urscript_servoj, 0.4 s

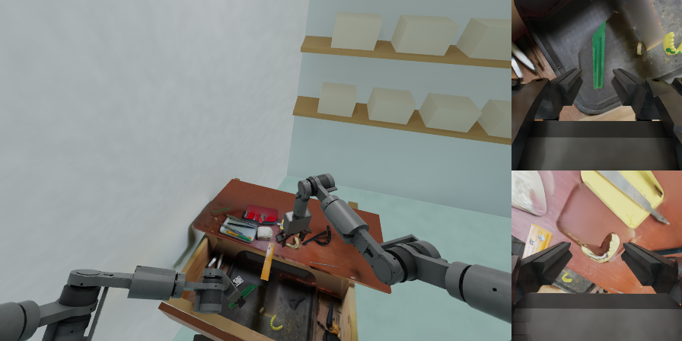R joints 138 -102 -78 -38 -8 82 1, 569 -150 204, 0 1 -100, 30 -95 -1, 72. L joints 58 97 -9 -56 -25 56 -42, 400 87 91, 14 -11 -98, -75 -66 -3, 45. Torso joints 50. Base. Camera 108 1 1084, 71 0 -70, -1 -100 -1
servoj([2.4084, -1.7734, -1.3640, -0.6635, -0.1416, 1.4307, 0.0238]) # right
rq_move(6) # right
servoj([1.0052, 1.6909, -0.1488, -0.9713, -0.4316, 0.9758, -0.7260]) # left
rq_move(101) # left
set_torso([0.050])
set_base([0.000, 0.000, 0.0000])

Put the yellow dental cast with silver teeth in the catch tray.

servoj([2.4175, -1.7594, -1.3945, -0.6260, -0.1146, 1.4099, 0.0351]) # right
rq_move(1) # right
rq_move(96) # left
set_base([0.000, 0.000, -0.0005])
